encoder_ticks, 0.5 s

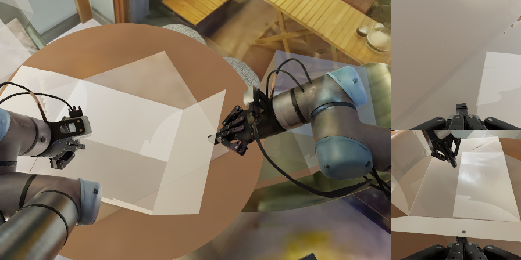R joints 62 -103 133 -114 -52 92, 418 -193 164, 20 58 -79, 87 -48 -13, 0. L joints 65 -68 121 -162 -104 94, 551 116 44, 19 -37 -91, 82 -46 35, 0. Camera 217 52 751, 36 -31 -88, -36 -91 18
2756,872,3566,753,1453,3098,0,2784,1275,3421,199,865,3118,0

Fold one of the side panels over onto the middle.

2832,930,3513,686,1433,3200,0,2785,1276,3422,201,866,3118,0
